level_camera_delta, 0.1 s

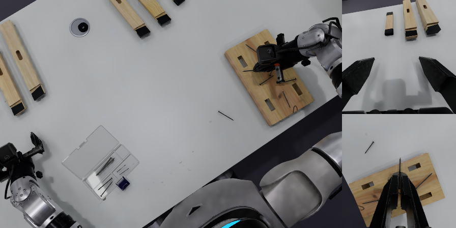R 217 699 240, -49 87 -6, -10 1 100, 2. L -392 741 55, -48 53 70, 85 10 51, 85. Camera 773, 0 98 18, 100 0 0

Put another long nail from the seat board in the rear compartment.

R489501498500498500498 L500500500
